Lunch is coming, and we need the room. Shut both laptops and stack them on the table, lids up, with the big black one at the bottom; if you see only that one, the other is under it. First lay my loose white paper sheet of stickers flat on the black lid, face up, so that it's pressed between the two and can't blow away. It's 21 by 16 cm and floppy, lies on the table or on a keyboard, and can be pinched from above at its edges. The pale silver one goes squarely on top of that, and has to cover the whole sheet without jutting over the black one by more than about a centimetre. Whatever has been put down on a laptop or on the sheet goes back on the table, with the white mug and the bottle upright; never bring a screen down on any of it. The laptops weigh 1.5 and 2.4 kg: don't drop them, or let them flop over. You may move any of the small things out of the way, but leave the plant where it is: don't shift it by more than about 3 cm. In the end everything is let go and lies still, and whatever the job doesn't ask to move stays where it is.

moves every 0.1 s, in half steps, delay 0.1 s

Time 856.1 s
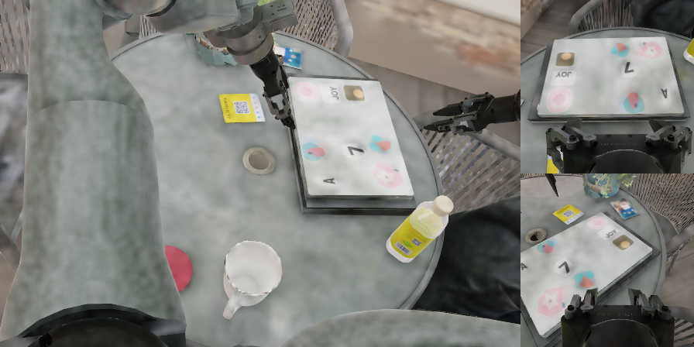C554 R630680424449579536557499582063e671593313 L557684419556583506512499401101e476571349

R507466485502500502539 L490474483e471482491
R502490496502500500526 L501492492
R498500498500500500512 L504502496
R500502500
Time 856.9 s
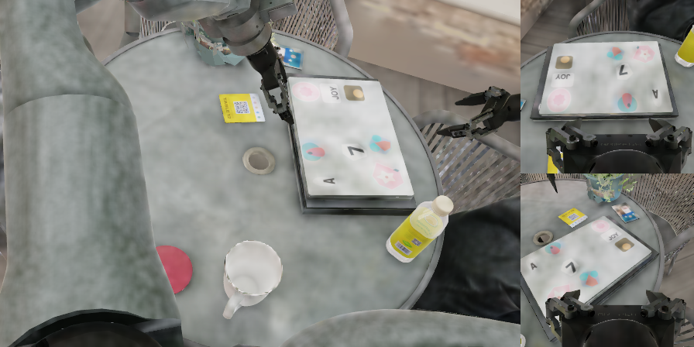C554 R631676423449578536557499582101e674591309 L555681417556583506511499401101e472567347

hold
hold
hold
hold
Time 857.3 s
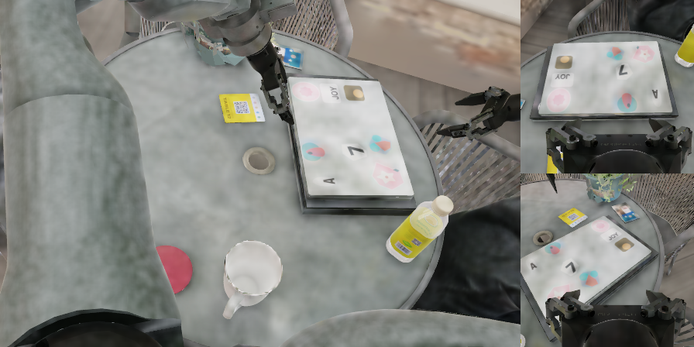C554 R631676423449578536557499582101e674591309 L555681417556583505511499401101e472567347

hold
hold
hold
hold
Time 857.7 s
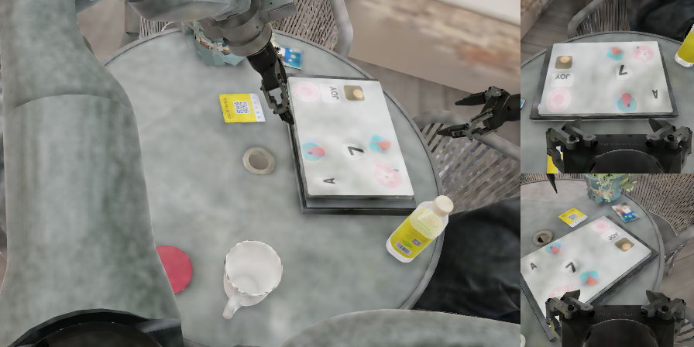C554 R631676423449578536557499582101e674591309 L555681417556583505511499401101e472567347

done
